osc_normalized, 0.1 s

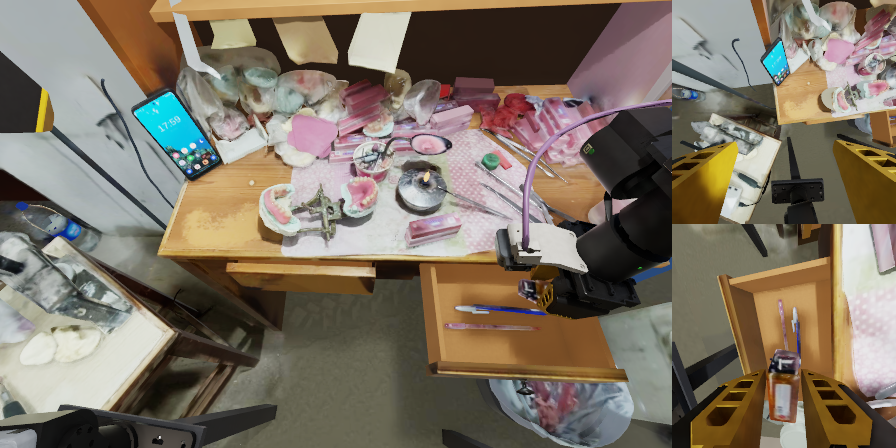R 253 -224 212, -12 19 -97, 99 -5 -13, 30. L 279 347 454, 46 -2 -89, -4 -100 0, 93. Camera 108 12 612, 48 11 -87, 12 -99 -6

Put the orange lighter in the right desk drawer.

[-0.027, -0.015, -0.154, -0.014, -0.051, 0.027, 0.63, 0.000, 0.000, 0.000, 0.000, 0.000, 0.000, -1.00]
